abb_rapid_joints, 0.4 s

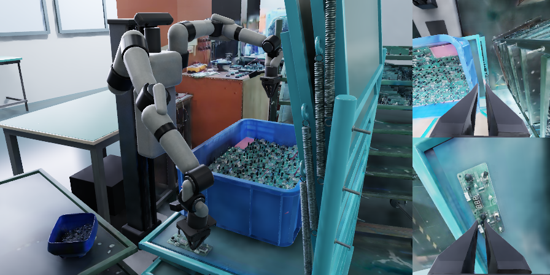R joints -54 24 -75 -26 -75 -63 -8, 408 -312 20, -17 6 -98, 25 97 1, 12. L joints -79 89 -74 -98 -107 -74 19, 278 460 313, 1 4 -100, 6 100 4, 14. Camera 916 -975 666, -54 77 -34, 82 57 0
T_ROB_R: MoveAbsJ [-54.3,23.9,-75.1,-26.1,-75.2,-62.7,-7.8], vmax, fine, tool0;
T_ROB_R: g_MoveTo 12.5;
T_ROB_L: MoveAbsJ [-78.8,88.7,-74.1,-97.6,-106.9,-74.0,18.6], vmax, fine, tool0;
T_ROB_L: g_MoveTo 13.7;

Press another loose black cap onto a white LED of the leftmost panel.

T_ROB_R: MoveAbsJ [-55.1,24.9,-76.9,-27.7,-72.9,-62.2,-8.3], vmax, fine, tool0;
T_ROB_R: g_MoveTo 9.4;
T_ROB_L: g_MoveTo 13.6;
